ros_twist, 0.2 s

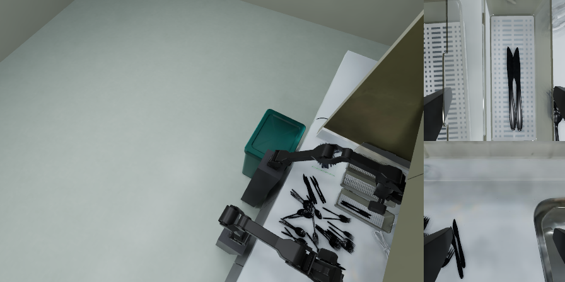R 353 -229 282, 78 -1 -63, -1 -100 0, 85. L 488 240 153, 35 0 -94, -1 -100 -1, 85. Camera -63 -363 1263, -23 37 -90, 85 52 0

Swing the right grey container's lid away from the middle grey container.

right_twist: {linear: {x: 0.000, y: 0.000, z: 0.000}, angular: {x: 0.00, y: 0.00, z: 0.00}}
right_gripper: {position: 0.085}
left_twist: {linear: {x: -0.001, y: -0.161, z: -0.021}, angular: {x: 0.00, y: 0.00, z: 0.00}}
left_gripper: {position: 0.085}
